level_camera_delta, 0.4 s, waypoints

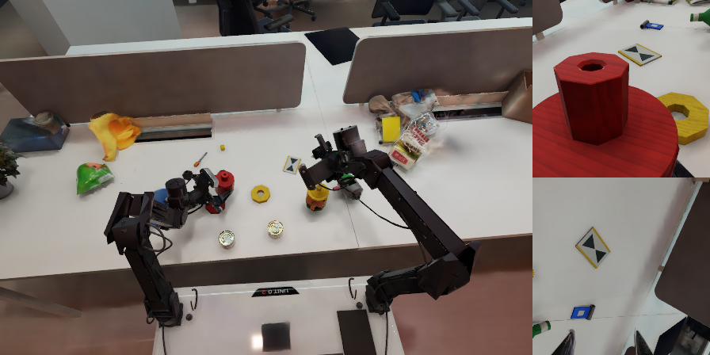R 141 669 521, -36 72 59, -45 -69 57, 35. L -167 828 547, 75 25 62, 61 11 -78, 68. Camera 913, -2 82 57, 100 2 0

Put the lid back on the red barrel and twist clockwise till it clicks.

R500500500500500500501 L459505462492488486459
